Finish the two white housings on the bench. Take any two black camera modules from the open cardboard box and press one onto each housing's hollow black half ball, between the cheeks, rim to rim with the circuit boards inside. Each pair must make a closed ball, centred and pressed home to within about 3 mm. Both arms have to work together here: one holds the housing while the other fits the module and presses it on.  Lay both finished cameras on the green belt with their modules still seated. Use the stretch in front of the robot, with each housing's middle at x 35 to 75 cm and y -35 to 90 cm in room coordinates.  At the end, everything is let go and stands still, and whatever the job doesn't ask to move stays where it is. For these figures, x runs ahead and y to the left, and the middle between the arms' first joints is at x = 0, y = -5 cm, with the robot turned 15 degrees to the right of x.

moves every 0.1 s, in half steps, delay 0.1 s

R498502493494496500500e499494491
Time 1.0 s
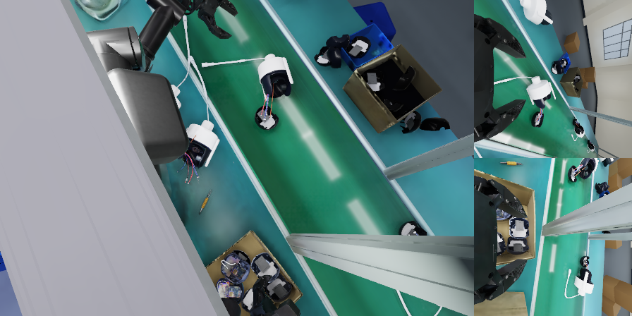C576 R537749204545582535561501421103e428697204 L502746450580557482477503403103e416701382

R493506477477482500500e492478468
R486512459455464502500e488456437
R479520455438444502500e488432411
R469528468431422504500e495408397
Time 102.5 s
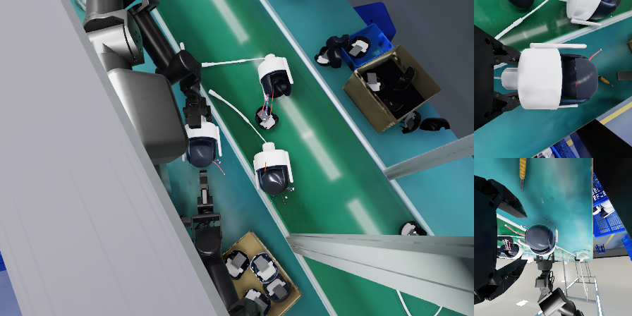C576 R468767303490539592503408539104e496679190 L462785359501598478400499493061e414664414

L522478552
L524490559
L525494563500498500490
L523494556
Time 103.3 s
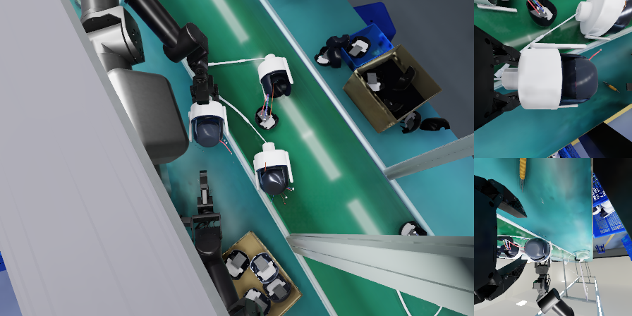C576 R468767303490539592503408539104e496679190 L469781380501598478400499491061e415654418

L526500560
L524500555
L526498555503496499490
L527498558
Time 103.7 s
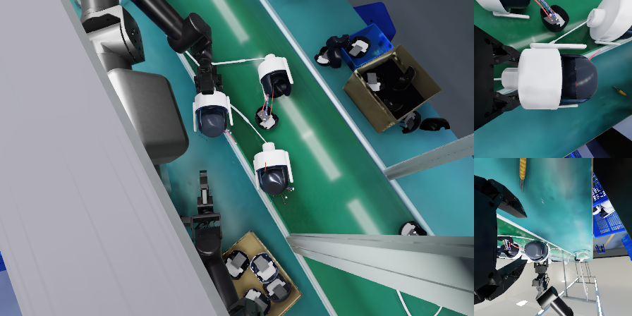C576 R468767303490539592503408539104e496679190 L472781389501598478400499491061e416653418

L524500555
L526498553
L527500558501498498490
L526500553
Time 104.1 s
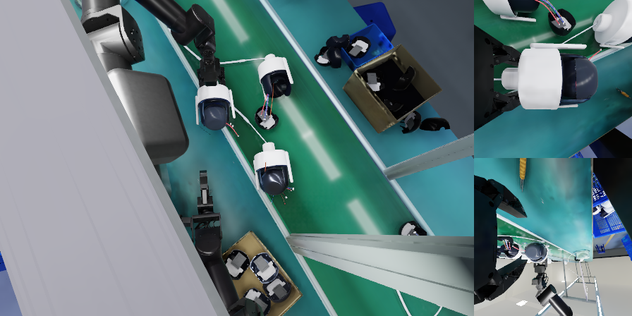C576 R468767303490539592503408539104e496679190 L475781398501598478400499491061e417654418

L526498553
L528498556498498499490
L526498553
L528496554
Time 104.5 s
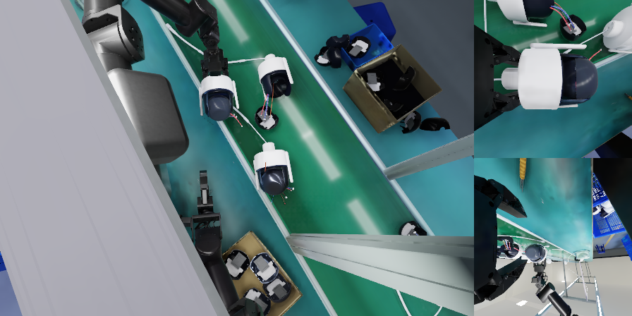C576 R468767303490539592503408539104e496679190 L478782409501598478401499489061e419657418

L529498556
L525498551
L528500554503496497490
L529506558
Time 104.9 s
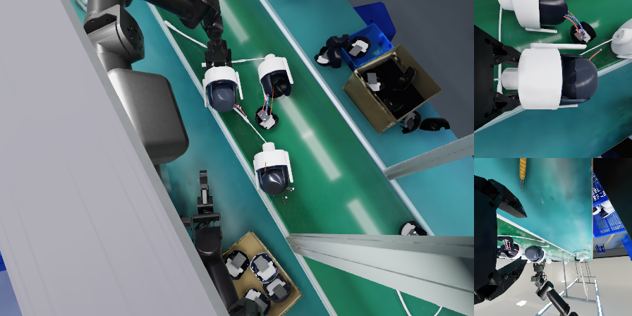C576 R468767303490539592503408539104e496679190 L482782418502598478401499488061e421660417

L525504551
L525514538
L519528530499498497490
L518532534
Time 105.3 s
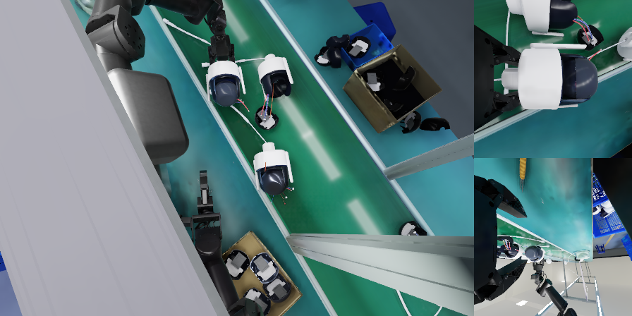C576 R468767303490539592503408539104e496679190 L485784425502598478401500489061e425666415

L514516520
L511514510
L508518509
L505522510
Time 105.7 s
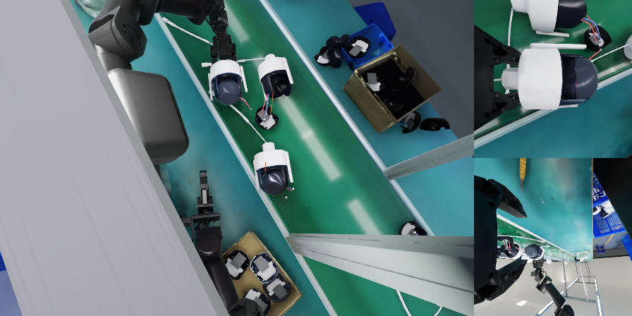C576 R468767303490539592503408539104e496679190 L486790430503598478401500487061e432672411

L508516507
L508512507
L508512509
L508512509
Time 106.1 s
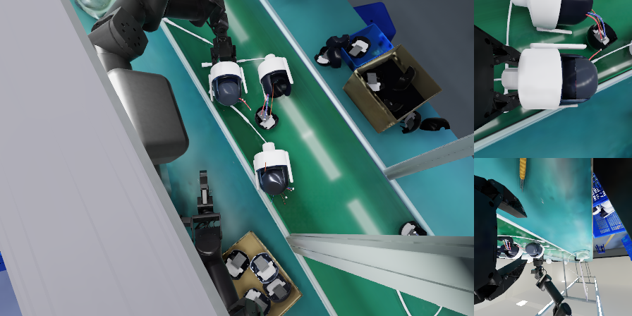C576 R468767303490539592503408539104e496679190 L486793430503598478401500487061e435676409

L508512507
L509508505
L507504504
L501502503
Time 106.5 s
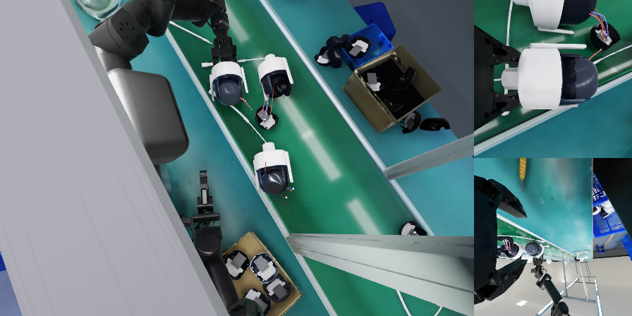C576 R468767303490539592503408539104e496679190 L487795431503597478401500487061e440678407

L500502500
hold
hold
hold
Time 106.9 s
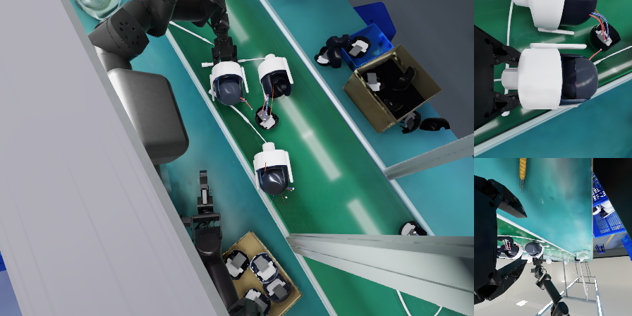C576 R468767303490539592503408539104e496679190 L488795432503598478401501487061e440678407

hold
L499502502502500501522
L499502502502500501522
L496472511500500500519
L492444523499500502508
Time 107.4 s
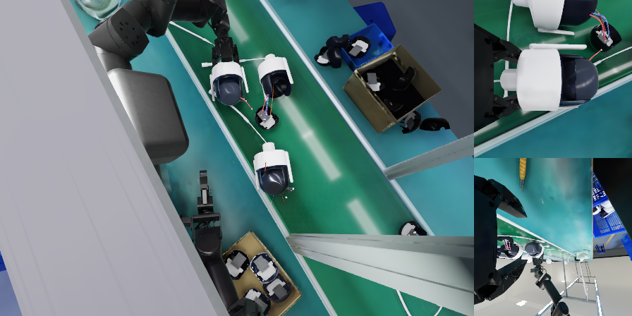C576 R468767303490539592503408539104e496679190 L488795431504598479401501487073e440678407

L493426533
L495426532
L493426532
L493426532
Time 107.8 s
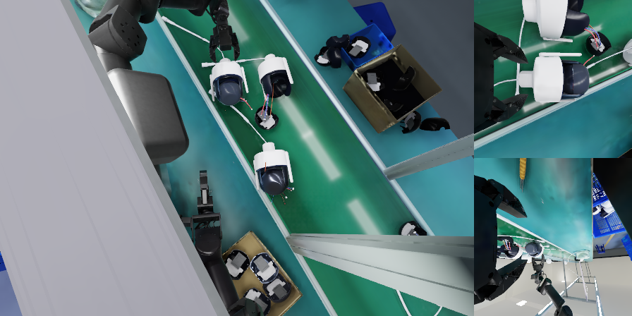C576 R468767303490539592503408539104e496679190 L487781436503598478401500487081e432669413

L493424532
L496424530
L497454520
L501482511
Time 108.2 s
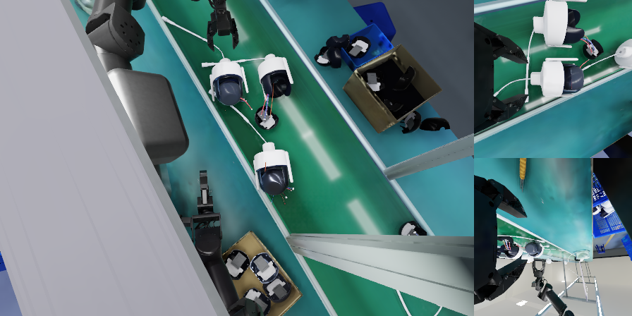C576 R468767303490539592503408539104e496679190 L486768441502598478401500487081e428661417

L502496501
L503496499
L503496499
hold
hold
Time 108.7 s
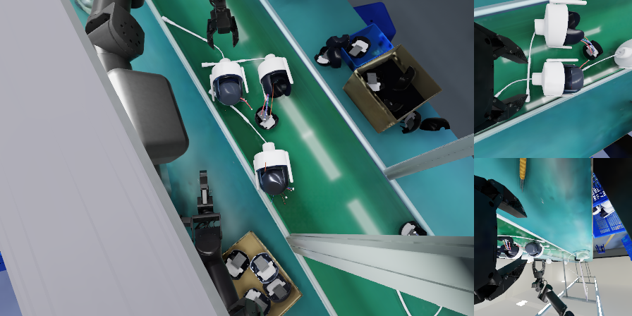C576 R468767303490539592503408539104e496679190 L486767442503598479401500487081e427660417

hold
hold
hold
hold
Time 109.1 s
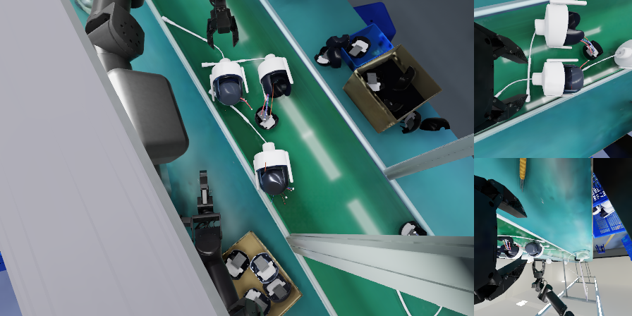C576 R468767303490539592503408539104e496679190 L486767442503598479401500487081e427660417

hold
hold
hold
hold
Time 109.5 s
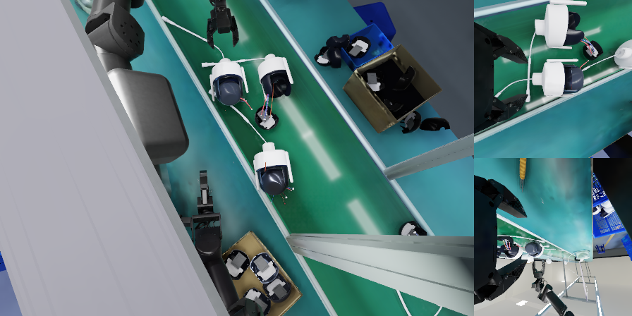C576 R468767303490539592503408539104e496679190 L486767442503598479401500487081e427660417

hold
hold
hold
hold
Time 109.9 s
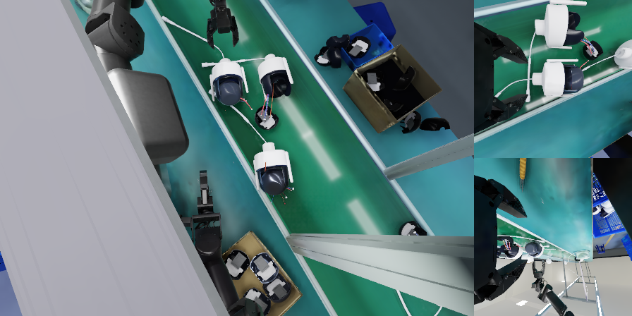C576 R468767303490539592503408539104e496679190 L486767442503598479401500487081e427660417

done
